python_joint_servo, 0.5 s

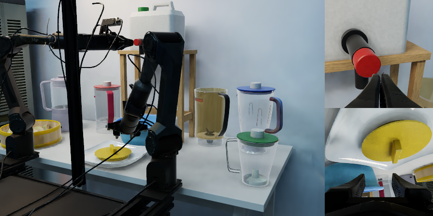R joints 62 82 -20 36 -23 -17, 185 -30 90, 52 58 -63, -67 73 12, 48. L joints -61 76 -69 -85 -41 83, 311 17 435, 94 -34 0, -34 -94 0, 0. Camera -817 -725 421, 87 46 -18, 47 -88 -1
right.servo_j([1.083, 1.433, -0.341, 0.628, -0.397, -0.290])
right.gripper.move(0.048)
left.servo_j([-1.068, 1.320, -1.207, -1.492, -0.711, 1.455])
left.gripper.move(0.000)

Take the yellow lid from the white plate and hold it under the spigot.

right.servo_j([1.293, 1.493, -0.331, 0.853, -0.547, -0.435])
right.gripper.move(0.049)
